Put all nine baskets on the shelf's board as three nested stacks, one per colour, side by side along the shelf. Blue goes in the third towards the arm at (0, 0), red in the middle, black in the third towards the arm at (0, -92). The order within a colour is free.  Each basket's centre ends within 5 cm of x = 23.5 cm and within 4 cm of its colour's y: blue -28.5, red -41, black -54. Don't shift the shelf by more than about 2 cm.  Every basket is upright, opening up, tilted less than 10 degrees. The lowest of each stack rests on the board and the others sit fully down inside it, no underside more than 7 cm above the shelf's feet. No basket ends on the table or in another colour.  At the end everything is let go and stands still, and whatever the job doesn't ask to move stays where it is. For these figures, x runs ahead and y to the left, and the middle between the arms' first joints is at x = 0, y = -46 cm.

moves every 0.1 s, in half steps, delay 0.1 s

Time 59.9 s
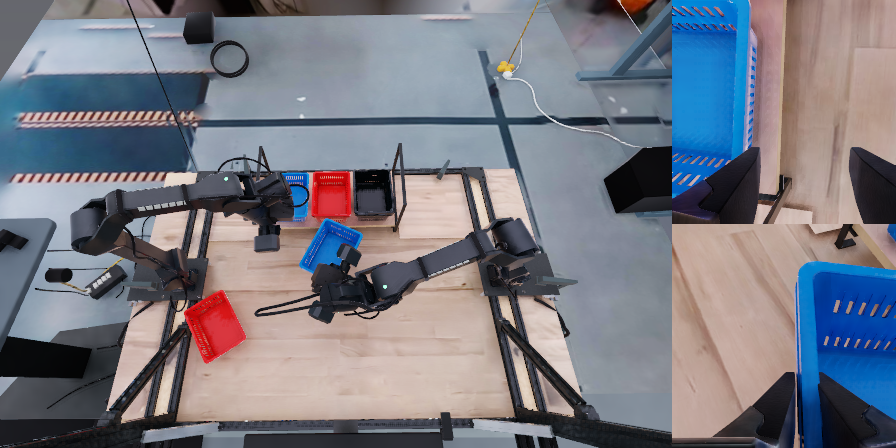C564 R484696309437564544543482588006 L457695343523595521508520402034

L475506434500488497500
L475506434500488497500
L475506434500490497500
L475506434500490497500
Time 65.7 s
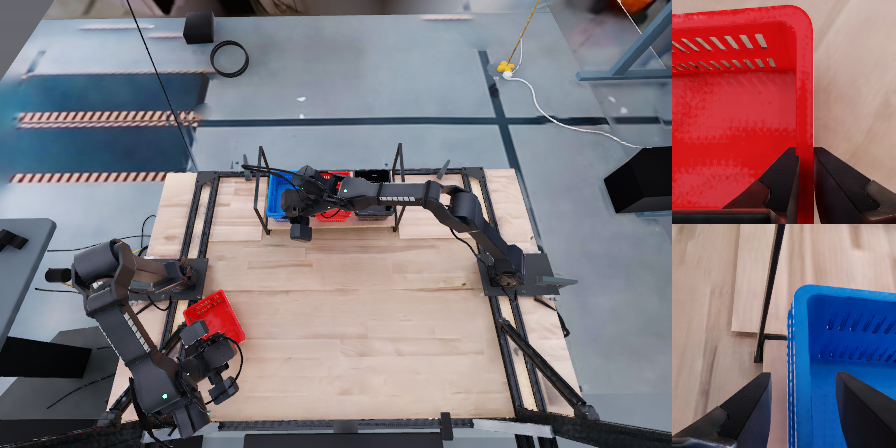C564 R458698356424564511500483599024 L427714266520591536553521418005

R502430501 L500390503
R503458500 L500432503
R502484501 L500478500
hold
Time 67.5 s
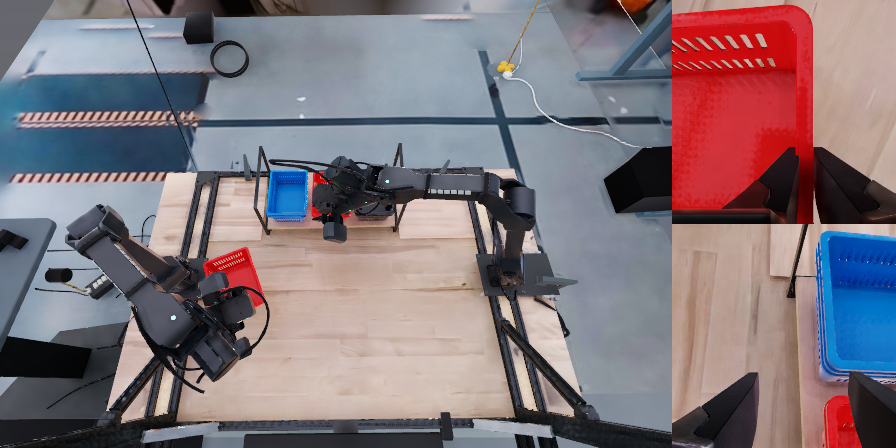C564 R484684348430571509499487599034 L443689287525591532538521410005

R568498476496502492500 L541482558500512500496
R568498476496500495500 L541484558500510500496
R567496478496500495500 L542484557500510500496
R567498478498500493500 L544482558500510500496
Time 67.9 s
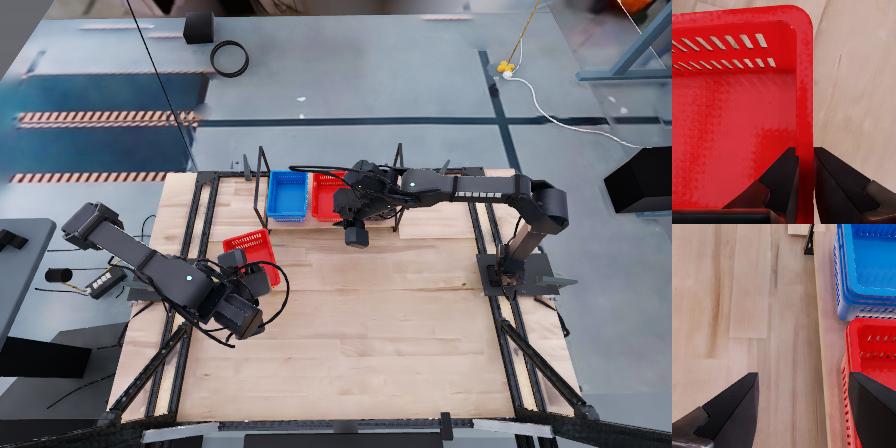C564 R497683343433574508499489599034 L452686298527592530530521407005

R567496478498502493500 L542484557500512500496
R568498476496502495500 L542486557503512500496
R568498476496500495500 L542488557503510500496
R567500478498500493500 L544486558500510500496
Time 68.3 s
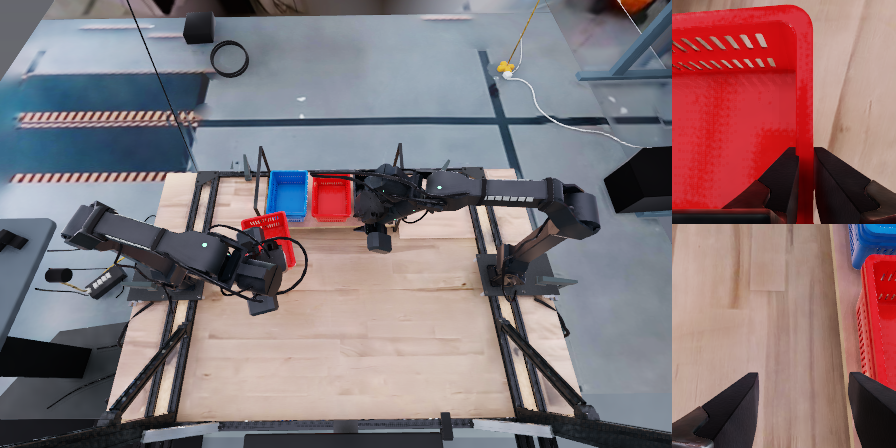C564 R511682339436577507500491600034 L460683310529592528523521405005

R567500478498500493500 L543488560500510500496
R570500477496500492500 L541490558500510500496
R570498477495502494500 L542492557500510500496
R568498476496502495500 L544492558500510500496
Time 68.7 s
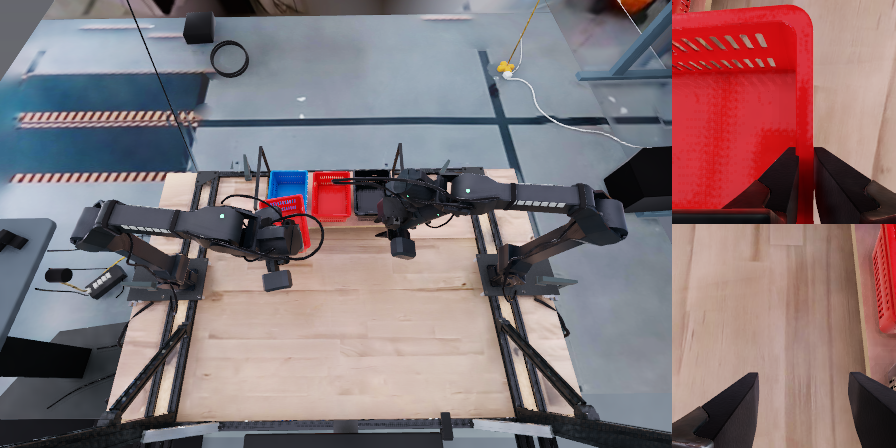C564 R524681334439579505499493600034 L469681321531592525517521404005

R567500478498500493500 L543494560501510498496
R568500476498500493500 L543494560501508498496
R570500477496500492500 L542498557500510500496
R568500476496500492500 L541498558500510500496
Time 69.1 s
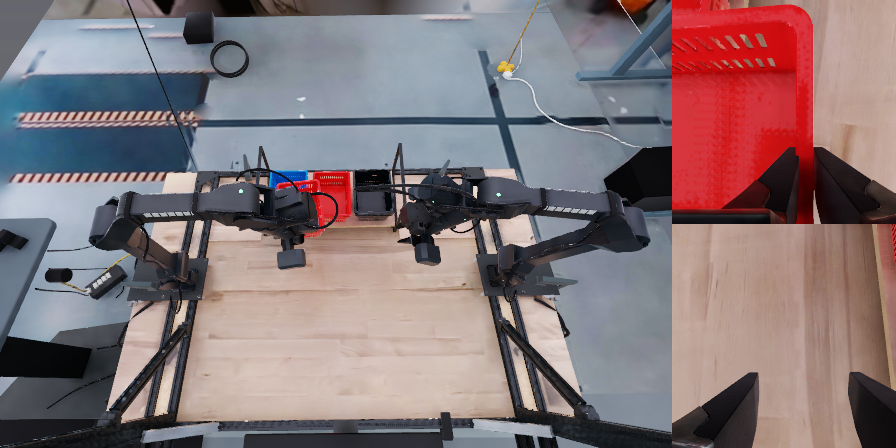C564 R538680330443582504499495600034 L478681333532592523511520403005

R568502479496500492500 L541502558501510498496
R568502476495500494500 L543504560503508500496
R541500486 L526504535
R535500486498500496500 L523504530500504500496
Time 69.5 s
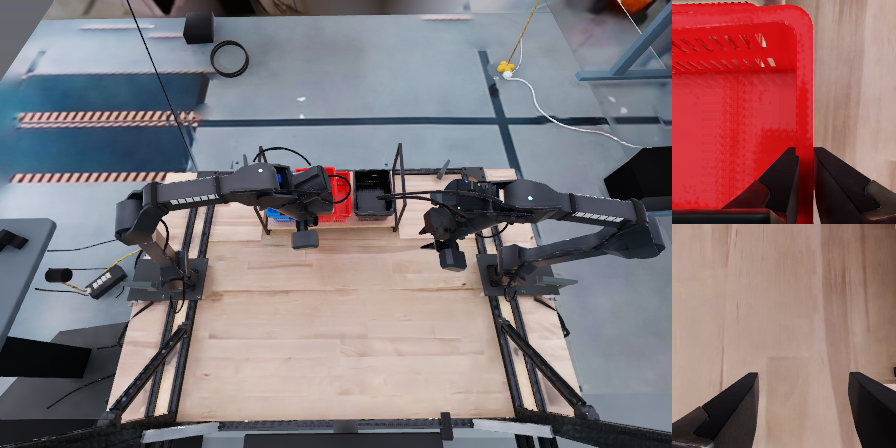C564 R551680325447585502499497600034 L486682344534592521505521402005

R541502486 L526504532498506499496
R544502485498500496500 L525506536
R525502494 L514504521
R519502494498500496500 L514504515502502501496
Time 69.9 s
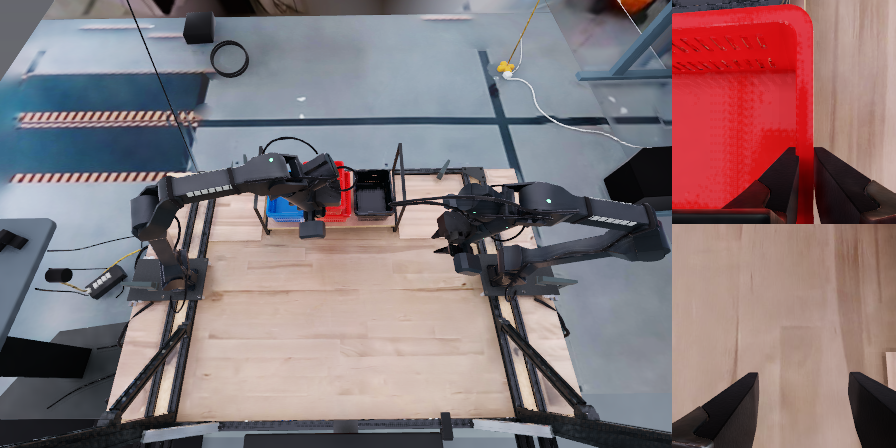C564 R558679323448586500499499600034 L490683350534592520502520402005

R520502493 L514504515501504498496
R522500491 L512506517
R518500493500502497500 L509504514500502500496
R514502495 L509502512
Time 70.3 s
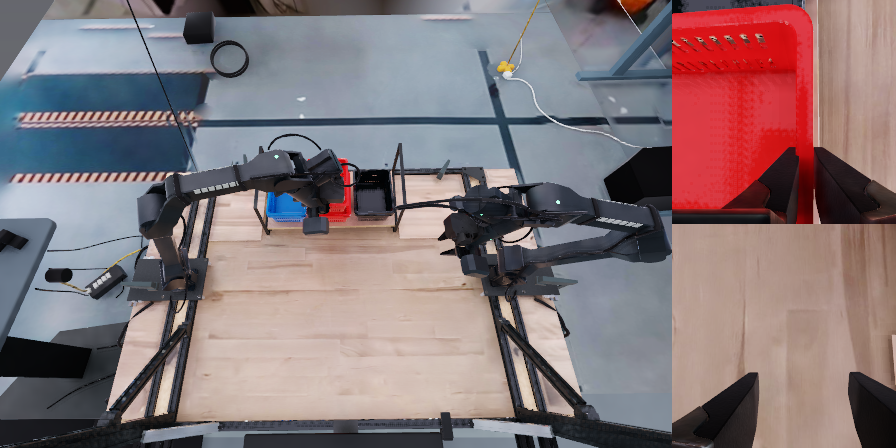C564 R562679322450587500499500600034 L492684353535592520501521402005

R512500497 L507500510
R510500497 L506502509500502500496
R510500497 L505502506
R510502497498500499500 L506502505
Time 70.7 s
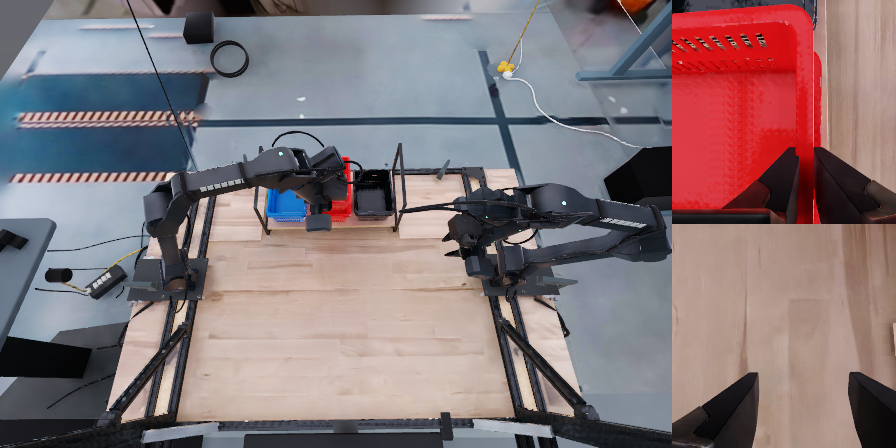C564 R564679321451587500499499600034 L494685355535592519500521402005

R510502497 L507502508
R504502498 L504502505
hold
hold
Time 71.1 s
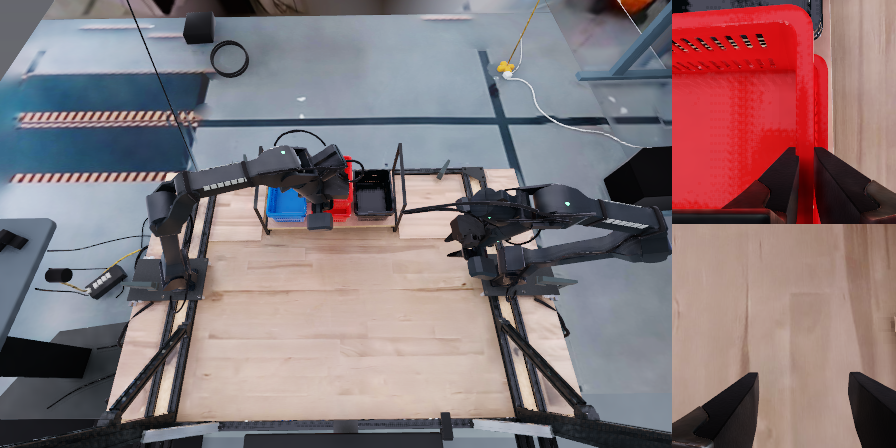C564 R565679321451587500500500600034 L495685356535592519500520402005

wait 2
L500512500
L503524500
L503542500
L502552501
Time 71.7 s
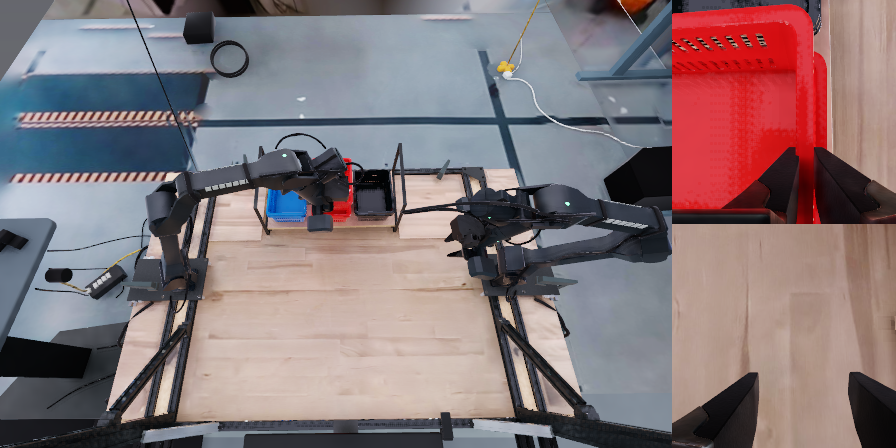C564 R565679321451587500500500600034 L495689356535592519500521402005

L500552500
L500544500
L500528500
L502520501
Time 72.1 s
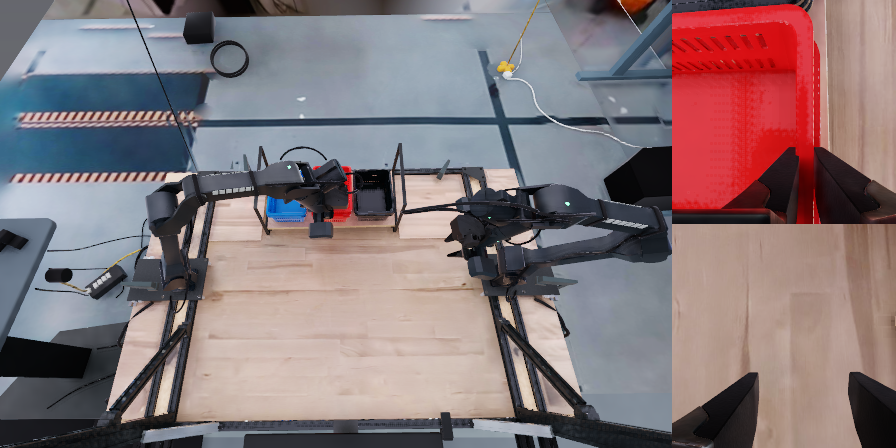C564 R565679321451587500500500600034 L495698356535592519499521402005

L502508501501500498520
L500502500501500498520
L500502500500502500515
hold
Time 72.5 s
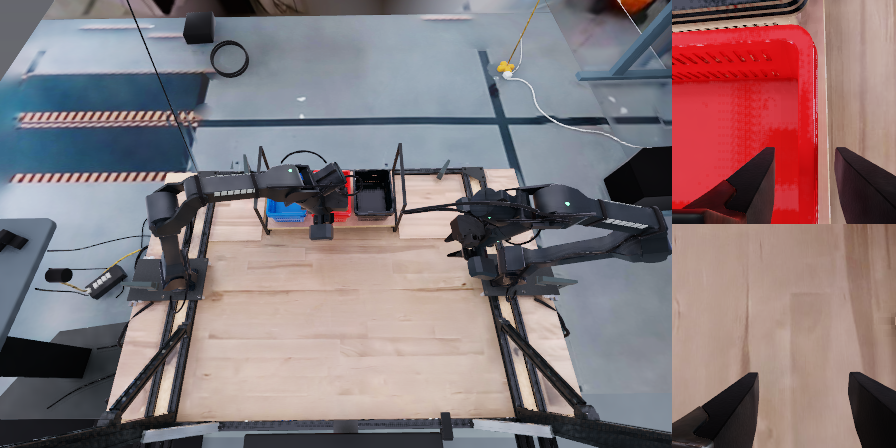C564 R565679321451587500500500600034 L495700356536591519499521402023

hold
hold
hold
L498480499
L498458499
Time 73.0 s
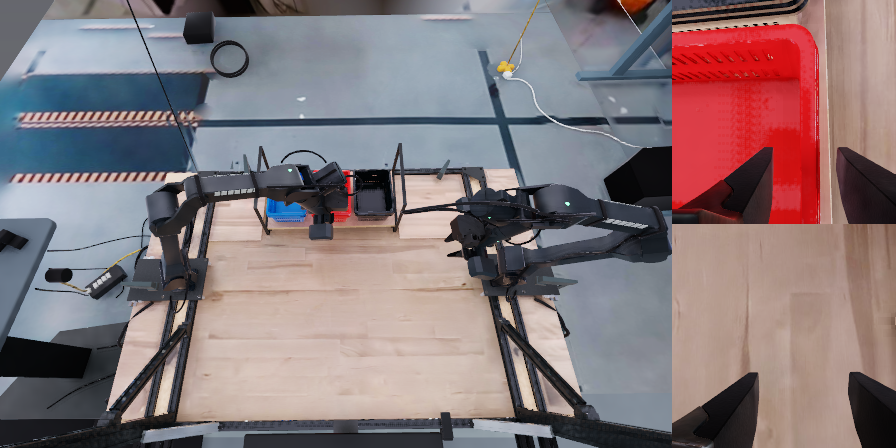C564 R565679321451587500500500600034 L495699356535592519499521402024

L497436500
L497430500
L487436488500500500536
L475446476500500500537
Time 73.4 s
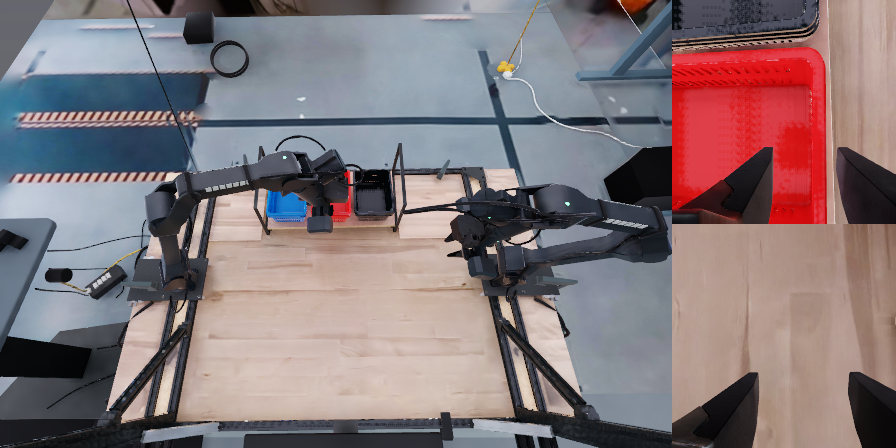C564 R565679321451587500500500600034 L494687356536592519499521402030

L470456473500498500524
L474458475500498500505
L480468483
L485476486
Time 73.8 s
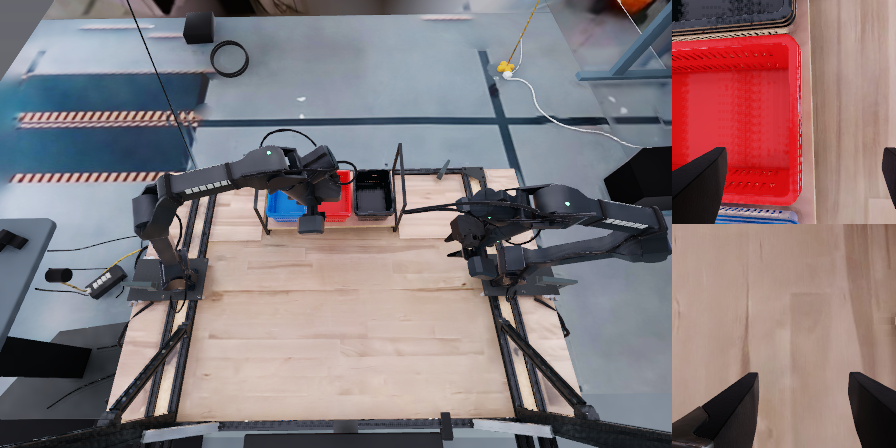C564 R565679321451587500500500600034 L489678351535592519499521402060

L492488494
L497496498
hold
hold
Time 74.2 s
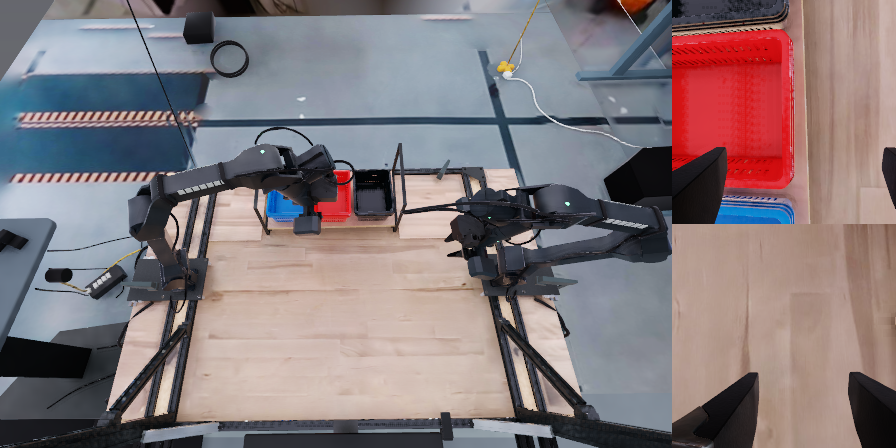C564 R565679321451587500500500600034 L488676349535592519499520402060

hold
hold
hold
hold
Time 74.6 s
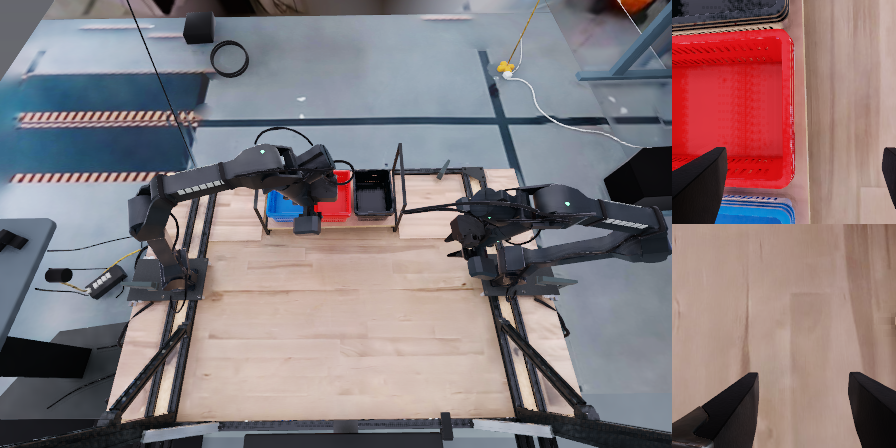C564 R565679321451587500500500600034 L488676349535592519499521402060

hold
hold
hold
hold
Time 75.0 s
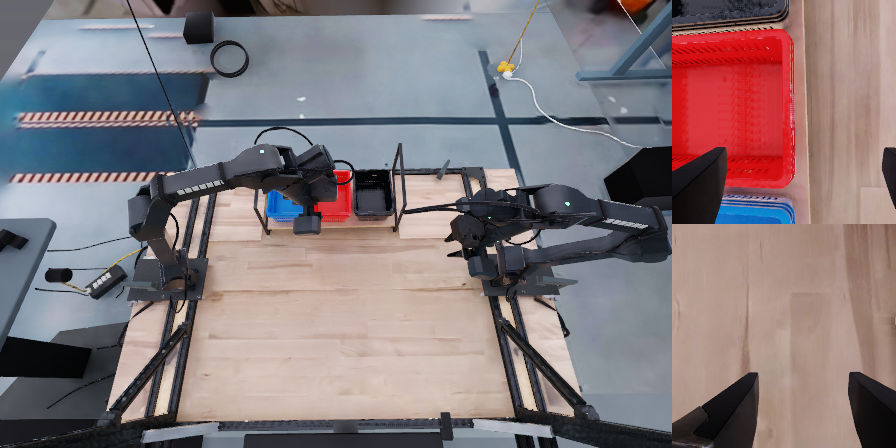C564 R565679321451587500500500600034 L488676349535592519499521402060

hold
hold
hold
hold
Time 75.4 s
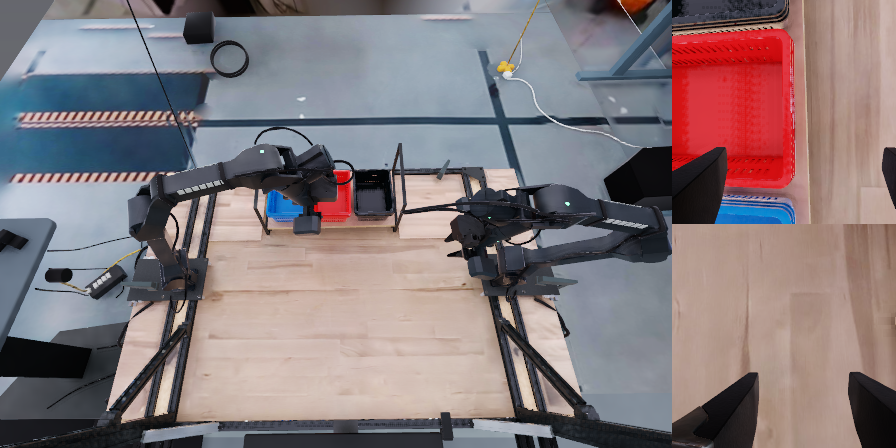C564 R565679321451587500500500600034 L488676349535592519499521402060

done
